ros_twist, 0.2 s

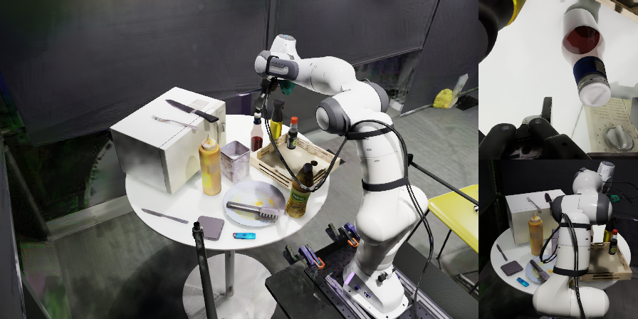R 759 -39 230, 20 16 -97, -64 77 0, 68. Camera -372 732 1031, 67 -39 -63, -50 -86 0

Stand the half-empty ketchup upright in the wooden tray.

twist: {linear: {x: -0.007, y: 0.013, z: -0.030}, angular: {x: 0.00, y: 0.00, z: 0.00}}
gripper: {position: 0.068}
